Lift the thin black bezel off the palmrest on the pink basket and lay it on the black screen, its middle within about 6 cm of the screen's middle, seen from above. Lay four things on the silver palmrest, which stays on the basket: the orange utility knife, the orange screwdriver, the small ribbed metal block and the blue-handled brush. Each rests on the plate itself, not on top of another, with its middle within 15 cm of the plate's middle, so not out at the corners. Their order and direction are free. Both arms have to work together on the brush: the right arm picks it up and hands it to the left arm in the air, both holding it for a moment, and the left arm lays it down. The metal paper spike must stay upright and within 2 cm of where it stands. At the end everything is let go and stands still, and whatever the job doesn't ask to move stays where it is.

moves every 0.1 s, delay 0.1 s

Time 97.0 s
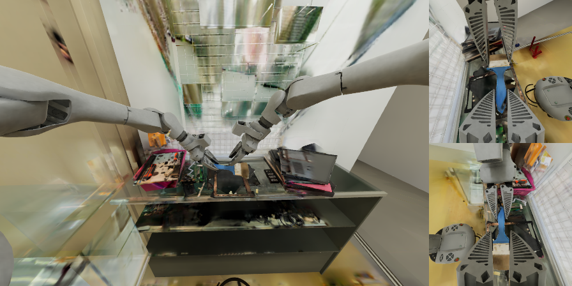C525 R524587385453585524512479597047e614499300 L506600391561577517485533407031e420496308 E500524

R505499501
R504502501
R504502501
R504502501
R504502501
R503502501
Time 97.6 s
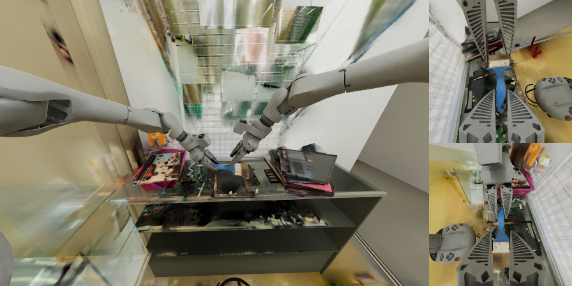C525 R524587385453585525512479597047e615499299 L506600391561577517485533407031e420496308 E500524

R502501501
hold
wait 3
L497498503500497500490e498498498
L488492510501491498490e491494490
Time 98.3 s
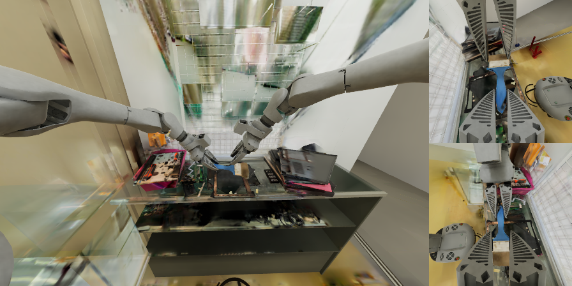C525 R525587386453585525512478597047e615499299 L505600392561577518486532406031e419495306 E500524

L474484517502483495490e481489480
L461477520502476493490e472486469
L453473517502471493490e467486461
L448476510501469492490e464489455
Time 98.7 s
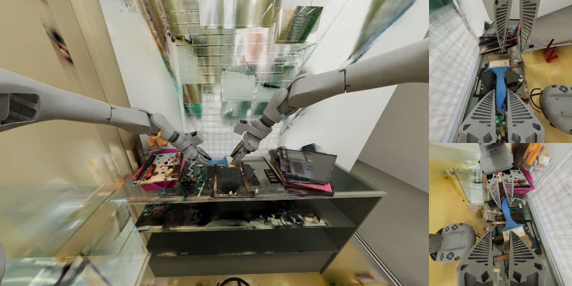C525 R525587386453585525512478597047e615499299 L491595398558572538518534408031e411492297 E500524

L449482498500470492490e464495453
L457488486499473493490e467501453
L470494476498477494490e471506457
L482498472497483495490e476510464
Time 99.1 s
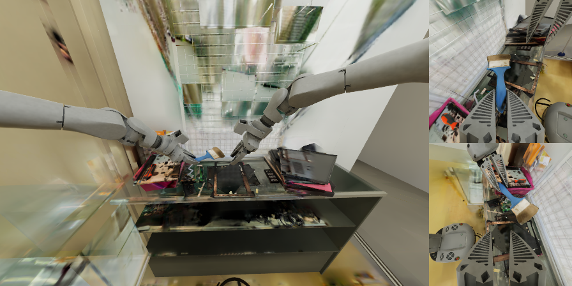C525 R525587386453585525512478597047e615499299 L473593393545569557556528422031e399491281 E500524

L491499475497488496490e482510473
L497499484498493497490e490507483
L500498493e496503493
L501498499
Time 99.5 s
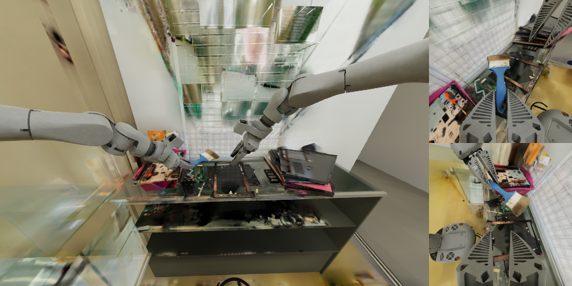C525 R525587386453585525512478597047e615499299 L470594386541569559565523428031e393494273 E500524

L500498501
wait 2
L500498503501499499490e500501500
L497496512501494496490e500502503
L493494523502488493490e501503506
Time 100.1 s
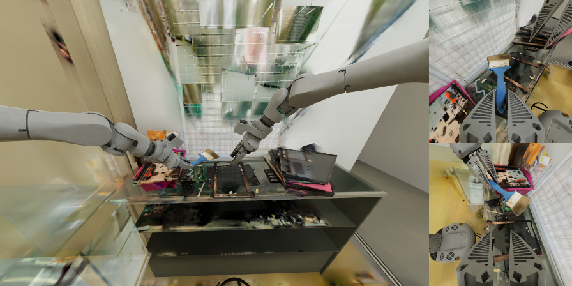C525 R525587386453585525512478597047e615499299 L470593387541568561568522430031e393494273 E500524

L483495534502481490490e502504510
L472498539501476489490e503504513
L457502540500471489490e503505514
L444511535499467490490e503507515
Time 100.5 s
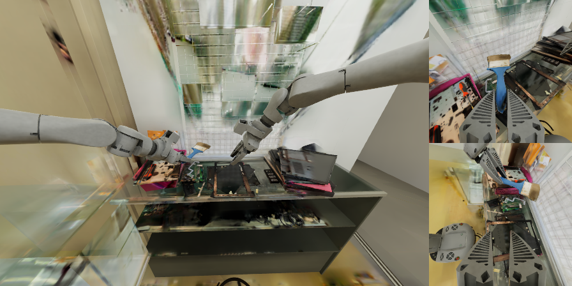C525 R525587386453585525512478597047e615499299 L459592402528562573590511457031e394496277 E500524

L433519527497465492490e503508516
L429525515494465494490e504508515
L429530503493467496490e504508514
L437531494493472497490e503507512
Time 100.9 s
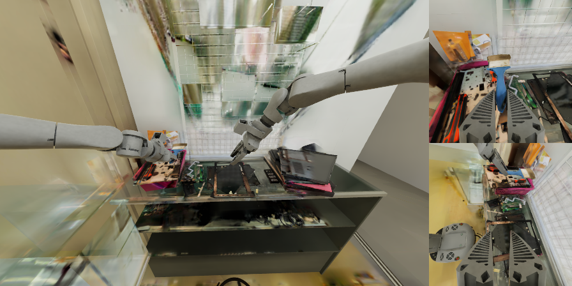C525 R525587386453585525512478597047e615499299 L431600408496567575600501504031e395498282 E500524

L451525490494478498490e502506509
L470514493496486500490e502504506
L488506497499494500490e501502503
L496502500
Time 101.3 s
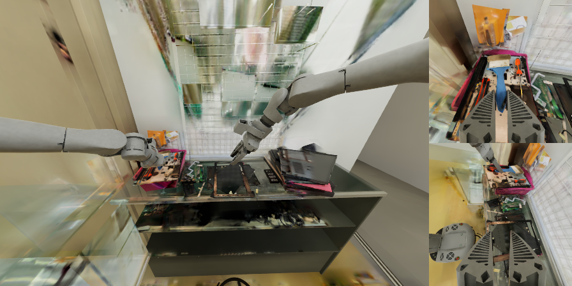C525 R525587386453585525512478597047e615499299 L418607404482571568597500525031e396500285 E500524

hold
L501498502
L501499502
L501499502
